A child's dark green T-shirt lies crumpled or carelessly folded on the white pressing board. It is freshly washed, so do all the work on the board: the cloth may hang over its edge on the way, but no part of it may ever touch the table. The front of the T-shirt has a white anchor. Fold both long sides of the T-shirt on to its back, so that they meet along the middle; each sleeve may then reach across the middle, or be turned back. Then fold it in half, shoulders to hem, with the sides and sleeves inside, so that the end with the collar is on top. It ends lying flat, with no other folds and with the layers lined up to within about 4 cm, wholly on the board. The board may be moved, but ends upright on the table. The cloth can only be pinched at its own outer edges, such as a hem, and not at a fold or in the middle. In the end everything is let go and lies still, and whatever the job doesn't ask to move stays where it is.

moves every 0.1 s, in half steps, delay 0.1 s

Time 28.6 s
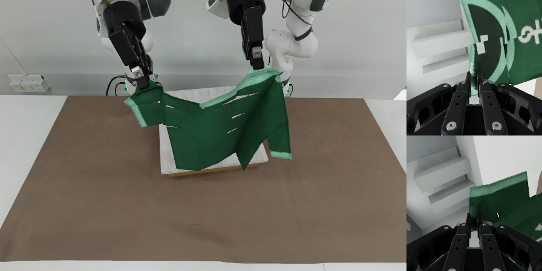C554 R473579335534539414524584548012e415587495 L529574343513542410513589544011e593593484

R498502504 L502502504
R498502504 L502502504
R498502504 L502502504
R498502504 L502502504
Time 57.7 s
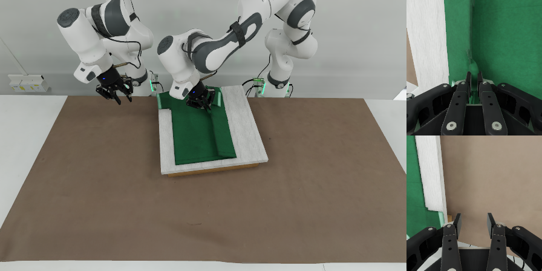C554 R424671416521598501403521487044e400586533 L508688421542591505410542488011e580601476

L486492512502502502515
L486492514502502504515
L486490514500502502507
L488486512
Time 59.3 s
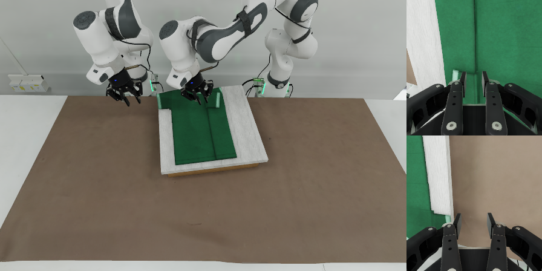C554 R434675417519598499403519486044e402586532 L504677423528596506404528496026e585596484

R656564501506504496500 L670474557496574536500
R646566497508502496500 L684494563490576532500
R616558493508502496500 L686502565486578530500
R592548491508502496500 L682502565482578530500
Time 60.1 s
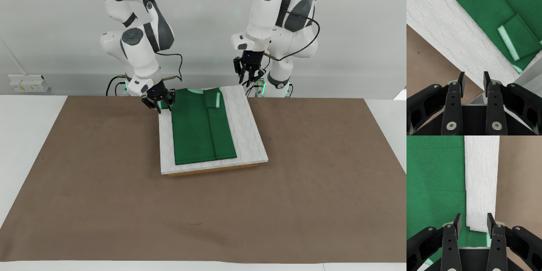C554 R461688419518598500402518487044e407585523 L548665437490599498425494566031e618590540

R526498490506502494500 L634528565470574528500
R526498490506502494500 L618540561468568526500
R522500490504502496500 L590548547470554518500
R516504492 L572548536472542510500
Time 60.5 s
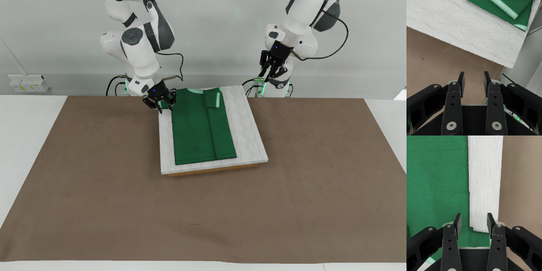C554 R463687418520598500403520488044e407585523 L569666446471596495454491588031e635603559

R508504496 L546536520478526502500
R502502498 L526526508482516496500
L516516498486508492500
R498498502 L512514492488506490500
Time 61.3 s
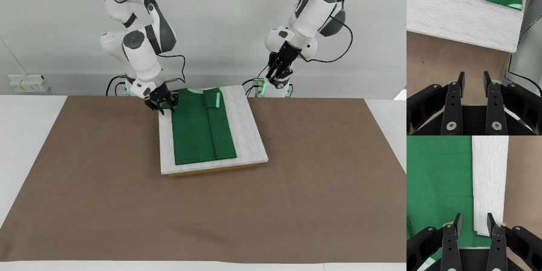C554 R465688417521598501403521489044e408584519 L576671449465593491468497595031e642614568

R498498504 L504502500
R498498504
R498498504
R498498504
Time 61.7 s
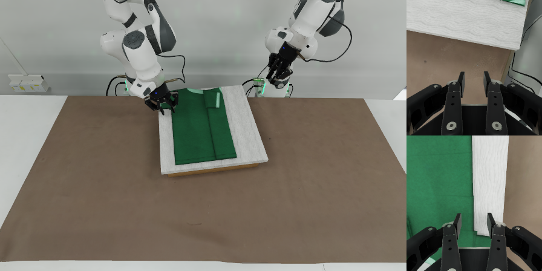C554 R465688417521598501403521489044e408584519 L576671449467594489469500595031e643614568

R498496504
R498496504
R498498504
R498498504
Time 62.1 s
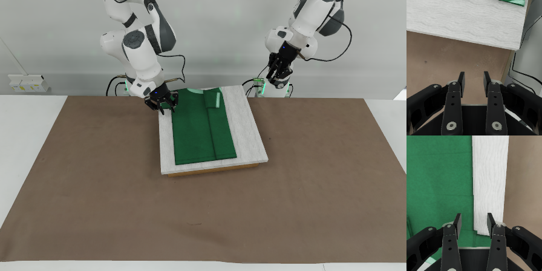C554 R465688417521598501403521489044e408584520 L576671449467594489469501595031e643615568

hold
R498502502
R498504502
R498504502
R498504502
hold
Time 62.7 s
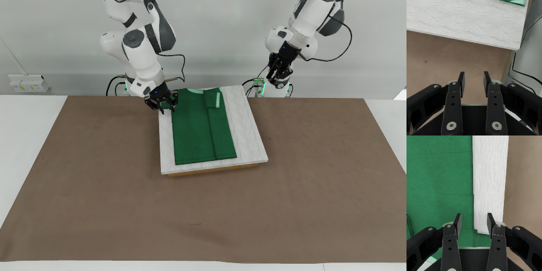C554 R465688418521598501403521489044e407584520 L576671449467594488468501595031e643615568

hold
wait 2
R506510498498500512500
R510522496498502524500
R514536496496502536500
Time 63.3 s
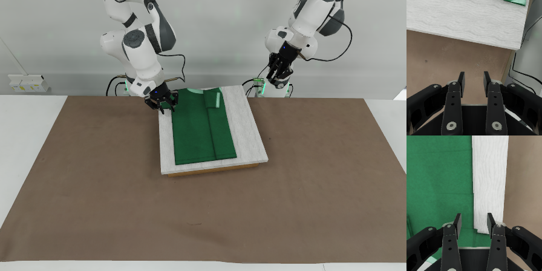C554 R465688418519598501402519490044e408584520 L576671449467594488468501595031e642615569

R518548492496502542500
R514552486498500532500
R510550476500500520500
R504536468500498510500
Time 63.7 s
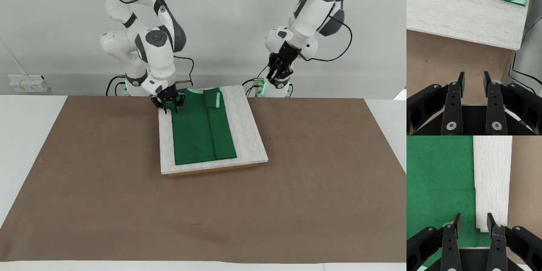C554 R468693422504600499400504491044e410584519 L576671449467594488468501595031e642615569

R500522466500498508500
R498512468498498506460
R500508468498498506460
R500506468498498506460
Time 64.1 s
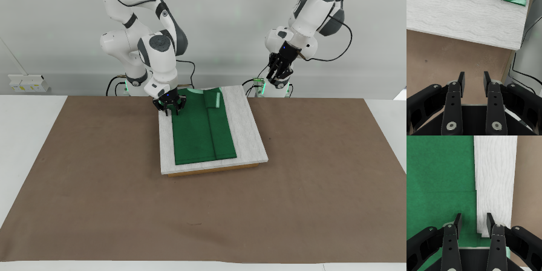C554 R468696421503600500400503492043e412584517 L576671449467594488468501595031e642615569

R498506470498498506474
R500508476500498506488
R502508482500500504488
R504508490502500502488
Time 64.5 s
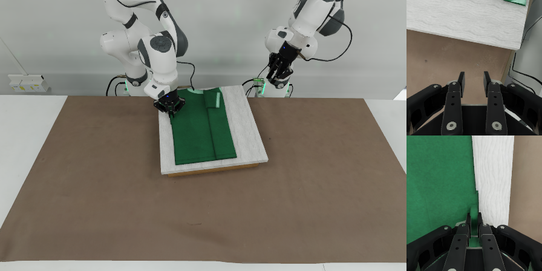C554 R467696418501600499400501491012e412584515 L576671449467594488468501595031e642615569

R500508498
R498506502
R498506504
R498506504
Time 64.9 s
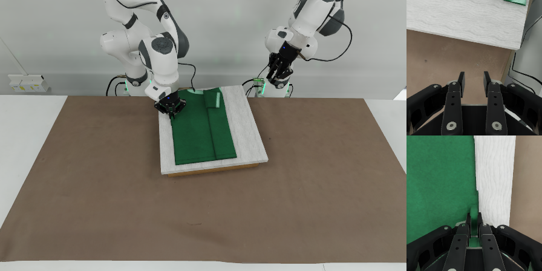C554 R468696417500600499400500491012e413584513 L576671449467594489468500595031e642615569

R500478504
R502448504
R516410506
R530378508
R554366512496500506490
R574368520496500512490
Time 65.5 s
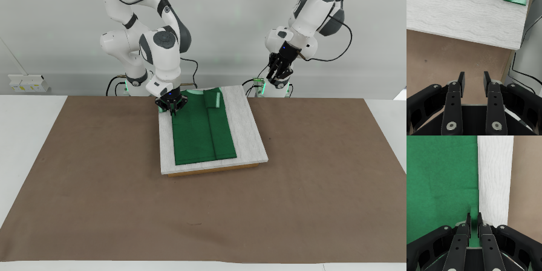C554 R471687416499600501400499491012e414584513 L576671449467594489468500595031e642615569

R596396525494498524490
R614424525494498532490
R626476521496498536490
R632516513498498538490
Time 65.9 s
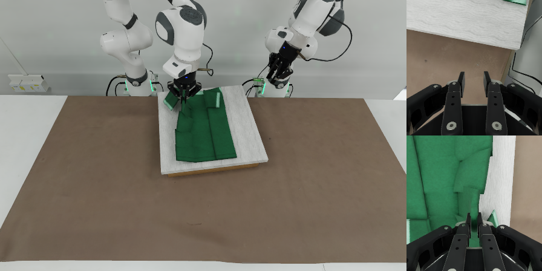C554 R483673419486599496401486492012e418585510 L576671449467594489468500595031e642615569

R620554507500500538490
R608576503502500538490
R584574501502500532490
R562564502502500526490
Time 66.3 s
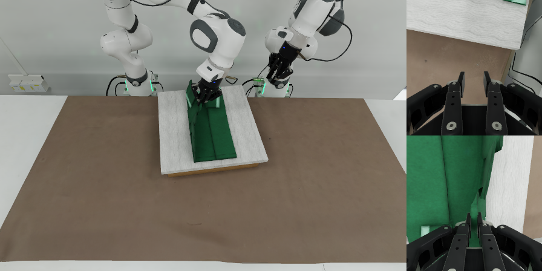C554 R500681421466594494406466492012e429590494 L576671449467594489468500595031e642615569

R542542508504500514490
R526530512504500506490
R516516514504500502515
R510508514502498500515
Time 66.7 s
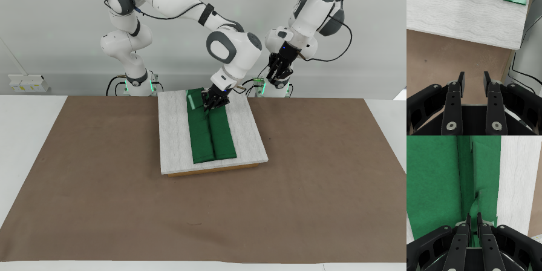C554 R505686419458590494410457493012e437596485 L576671449468594489468500595031e642615568

R508506516502498500515
R508504516502498500505
R506494514
R504488510
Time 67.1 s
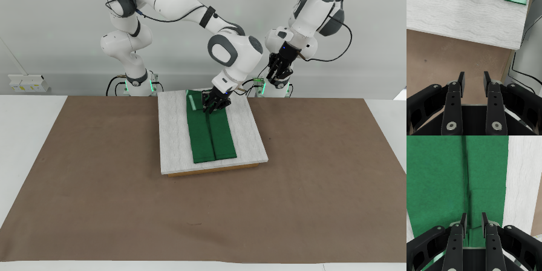C554 R506689420457590495410457492027e438597484 L576671449468594489468500595031e642615568

R500486506
R496486502
R494488500
R492490502
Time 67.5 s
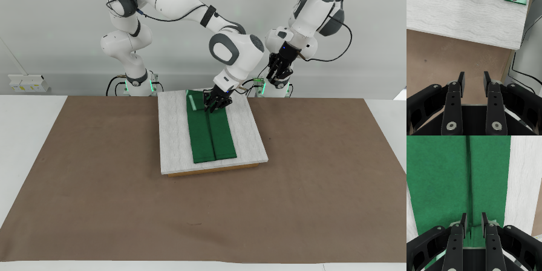C554 R507688421457590495410457491026e438596484 L576671449468594489468500595031e642615568

R494494506
R502474508502500492500
R506454508504500486500
R504434520508486474500
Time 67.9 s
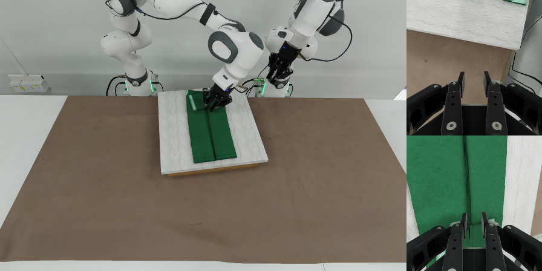C554 R507686421459591495409459493026e437595486 L576671449468594489468500595031e642615568

R500422528512470464500
R480444546512450462500
R458472564512438462500 Le490496502
R443502580508428466500 L472504508e494492496
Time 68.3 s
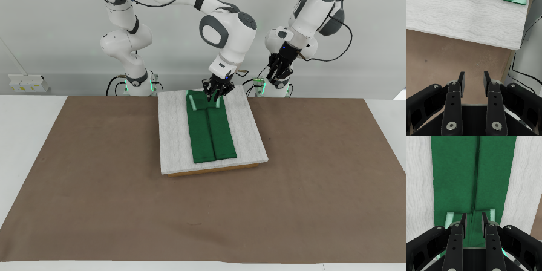C554 R510675425477597498405477477026e430590495 L576671449467594489468500595031e642614568

R435520586504424468500 L448510514500502500500
R431526586498424468500 L408518523500504500500
R429526584494424468500 L374524527
R431526584490422468505 L346532533500506500500
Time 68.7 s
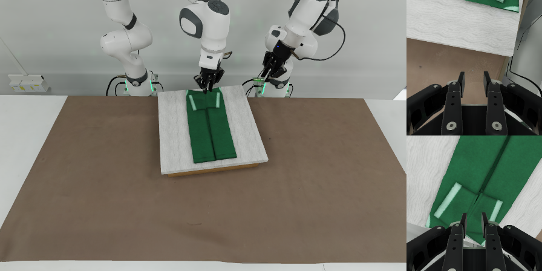C554 R505675437497600498418496443026e418585514 L568671452467594490469500595031e641613567

R435526588488422468505 L334540537
R439532590484422468505 L330544537500506500500
R443536590480422468500 L330544535500506500500
R447540582478428470500 L342544529
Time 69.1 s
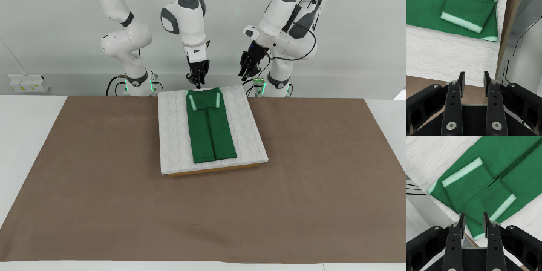C554 R498678449516599497446506416032e404586531 L544676459467594490472500596031e641605558

R450540576478436472500 L354546525500504500500
R458534562480450478500 L384542515
R466528548482460482500 L412538507
R476518530486474490500 L448522498
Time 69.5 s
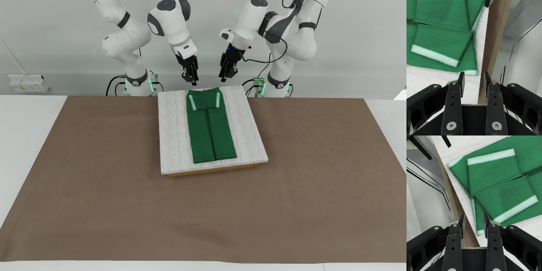C554 R493683459531595496474504404032e389591540 L523683465468594492475500597031e633595546

R484510516490484494500 L474508492
R490506508494490498500 L490498492
R496504502496492498500 L498492492
R496504502496494500500 L500492492
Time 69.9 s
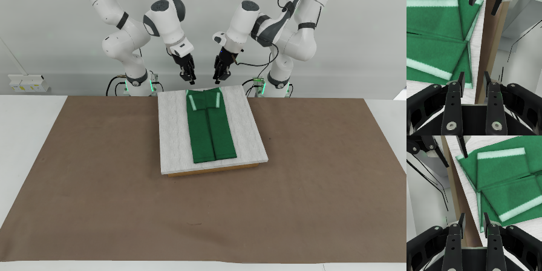C554 R491684462534594495480502402032e384593543 L518686465468595493476499597031e627591541

R496504502496494500500 L502492492
R496504502 L502494494
R498502502 L504496496
L506498498
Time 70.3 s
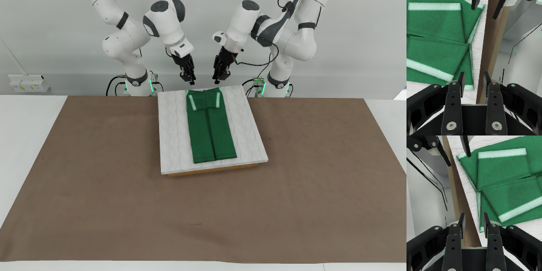C554 R491685462534594495482501402032e384593543 L517685464467594492475500597031e627591541

L508500500
L508500502
L508500502
L508500502
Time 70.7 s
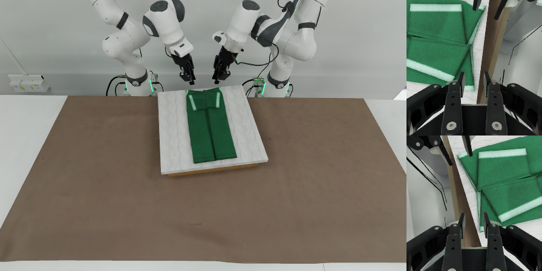C554 R491685462535594494483500401032e383593543 L517685464467594492475500597031e628591541

L508498502
L506498502
L504498502
hold
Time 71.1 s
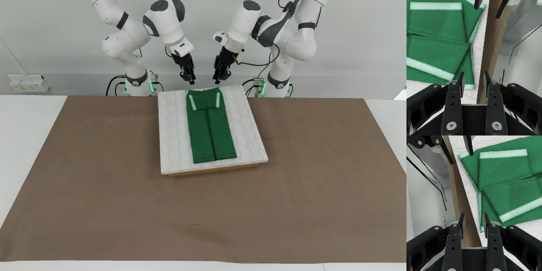C554 R491685462535594494484500401032e383594544 L518685464467594491474500597031e628592541

hold
hold
hold
hold
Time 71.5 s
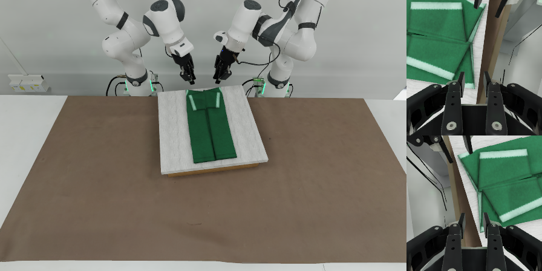C554 R491685462535594494484500401032e383594544 L518685464466594491474500597031e629592542

R496516488500494500500 L496516494500496500500
R494530476500488500500 L492532490500488500500
R494544472500484500500 L490544488502486498500
R496552468502484500500 L488552490502486498500
R500550474504488502500 L486550492502492498500
R506544482506492502500 L486546492502496496500
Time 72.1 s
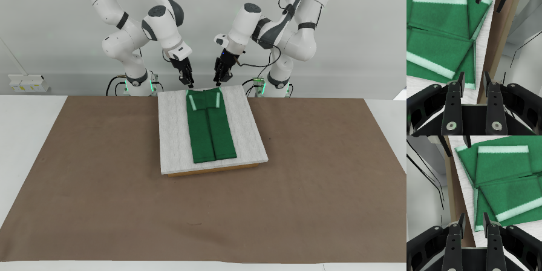C554 R489689459535593494489498401032e384593542 L519689464466593488469500595031e628592542

R510530490504494502500 L486536492
R510520494504494500500 L484526492
R510512496504494500500 L484518492
R510508498504496500500 L484514492
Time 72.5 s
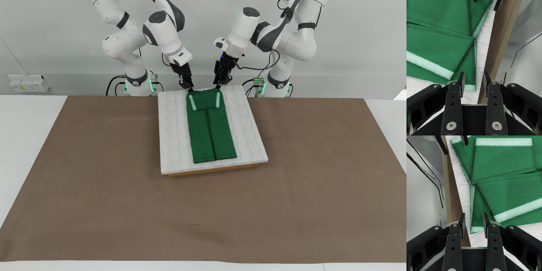C554 R489693458535594495490498400032e387591539 L519692463466593488468500595031e627591540

R510508498 L486514494
R510508498 L486514494
R510506496 L486512492
R508504496 L488508492
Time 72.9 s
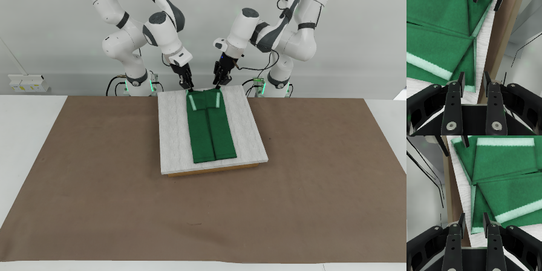C554 R489693458535594496491499400032e387591538 L518693464467594488468501595031e626591540

R508502496502498500469 L490502492502498500469
R506498496500498500469 L492498494502500500469
R504496496500498500470 L496496498500500500470
R500498500500500500486 L500498502500500500485
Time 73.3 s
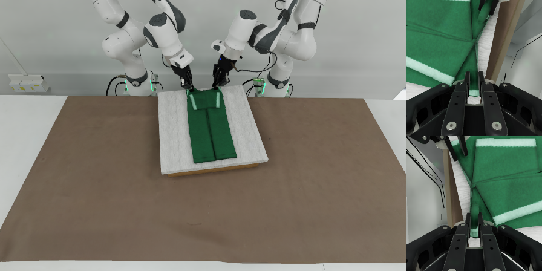C554 R490694458535594497492500400013e388590536 L517694462468594489467500594013e623589538

R502496500500500500488 L500496504500500500489
R502496502500500500488 L500496504500502500489
R502496502500500500488 L500496504500502500489
L500496504
L500496504
L500496504
L500496504
L500496504
L500496504
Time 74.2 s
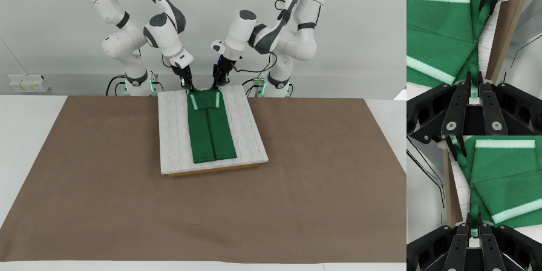C554 R490694458535594498492500400012e388590536 L517694462468594489467500594011e623589538

L500496502
hold
hold
hold
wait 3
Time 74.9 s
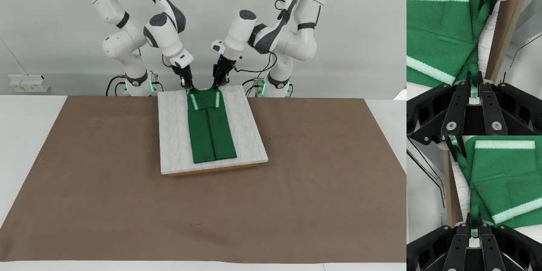C554 R490694458535594498492500400012e388590536 L517694462468594489467500594011e623589538

hold
hold
hold
hold
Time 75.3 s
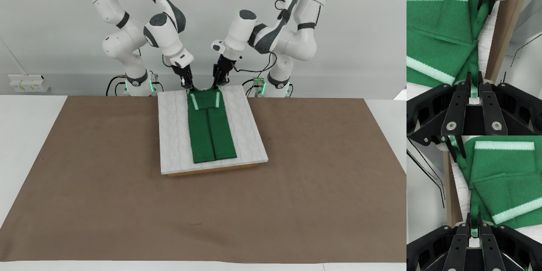C554 R490693458535594498493500400012e388590536 L517694462468594489468500595011e623589538

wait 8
R494488526 L498488528
R490476552 L494476554
R487474596 L491474598
R483474626 L487476630
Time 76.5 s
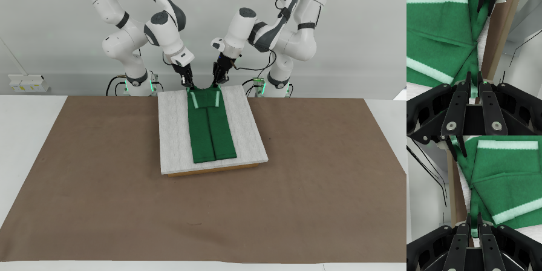C554 R490693461533594499492502400012e386591538 L516692466468594490470500595011e625591540

R481460634500500496490 L487468632504494502490
R483446628504500496490 L491458622508492502490
R492410560516500498490 L500426550520492500490
R500384496526500500490 L506398488532492496490
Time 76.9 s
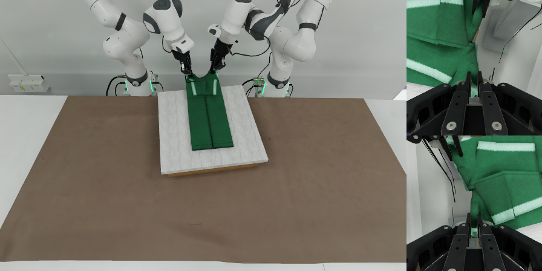C554 R488688480530595502493504400012e375599547 L514687486468595494471497596011e634595546

R508370442536500504490e564448450 L510382436540494492490
R511364408542500510490e601418415 L511378406544496490490
R513376378542496514490 L509390384544500488490
R515390362542492518490 L507406372542504484490
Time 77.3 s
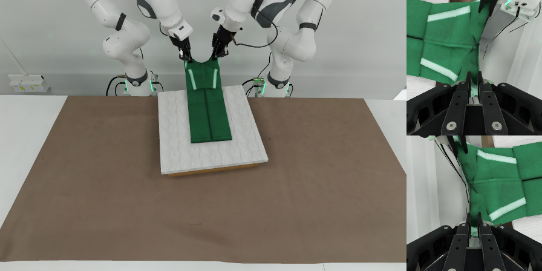C554 R488668480531594516492519402012e375598546 L515666484467594510471479593011e635595544

R515410344540490518490 L505428358542506482490
R513422334540488520490 L503440346544508482490
R513438320538488518490 L505456334544508484490
R513448314536488516490 L505466324542508484490
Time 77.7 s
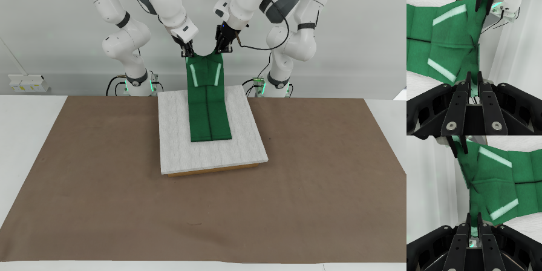C554 R490651465525590536494539408012e392588528 L517649469469590531474461589011e625588530

R513464308536488514490 L505482318542510486490
R515476306538490512490 L507494316542510488490
R513498302540492508490 L507512314546506492490
R511514298542496508490 L507528314548502494490
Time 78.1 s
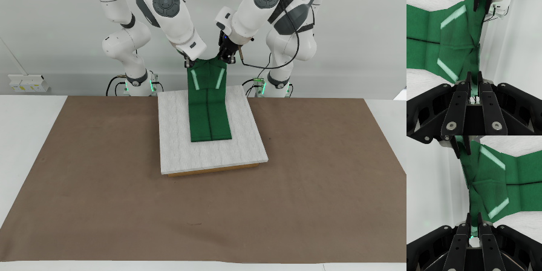C554 R493643444518582554495555417012e413586504 L519642448474583549479446581011e609586508

R509540300536500504490 L509552314542498494490
R507560304530502502490 L509570316536498494490
R503592320518506496490 L511598332526498494490
R499612338510510492490 L511618348520498494490
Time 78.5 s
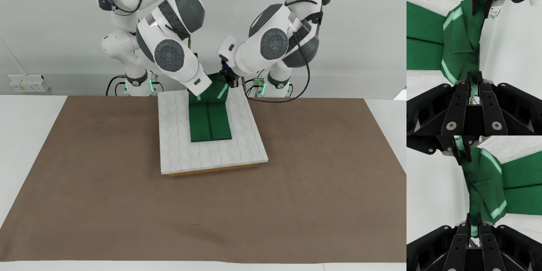C554 R496646421519571568494570429012e431597478 L521645425474573563479432570011e595593484

R495622356502512488490 L513630366514500494490
R493622372500512486490 L513634378510502496490
R491610394498510488490 L513622400508502496490
R489598412496506490490 L515610418506502496490
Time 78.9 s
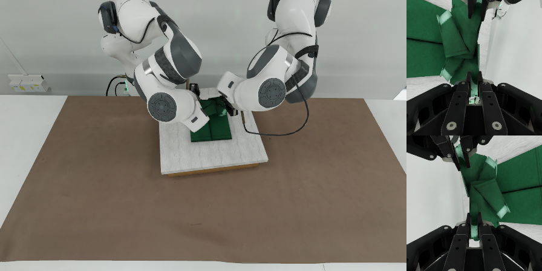C554 R498662404526566570495574433012e436610462 L521660408476570567481429567011e588604467

R490572436496504494490 L518580442506500496490
R488548454 L518554460506498494490
R488530464 L520536472504496494490
R486522468 L520528476504496494490
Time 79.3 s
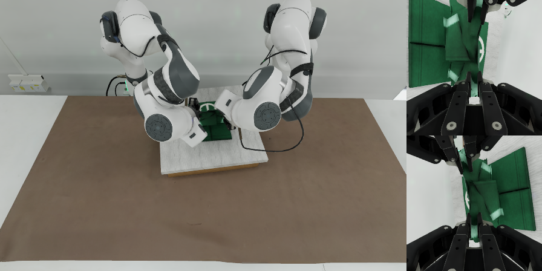C554 R499669398529565570496574433012e437616457 L520669402477569568483428567011e585611460

R484522470 L522528478504496494490
R484524472 L522532480506496494490
R484524474 L522532482506496494490
R486520480 L516526486504496494490
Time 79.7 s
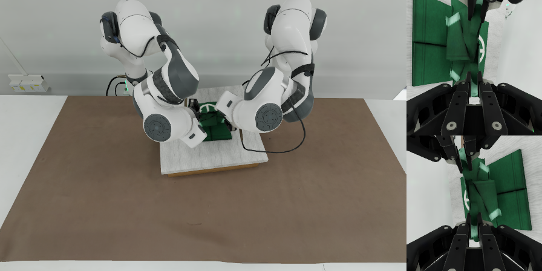C554 R499670396530566569496573432012e436616457 L521669401476569568482428567011e585612459

R490512488 L510516492
R494504494 L504504498
L500496504
R498496502 L500492504
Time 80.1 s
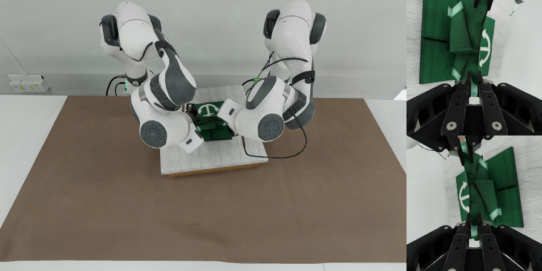C554 R497673394531566569496573432012e436618455 L523673399476568569480427565011e585614457

R498496504 L500494504
R496498504 L502498504
R496498504 L502500506
R498500504 L500500506
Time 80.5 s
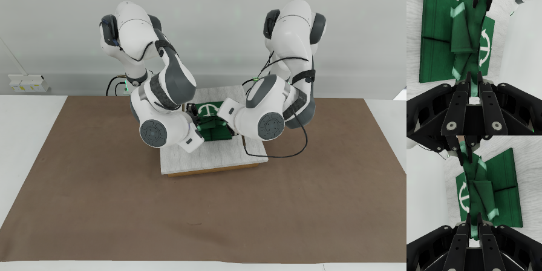C554 R497672394531566568496573431012e436618455 L523672399477569569479427566011e585614457

R498498506 L500498506
R498498506 L500498506
R498498506 L500498504
R500498506 L502498504
R500500504 L502500504
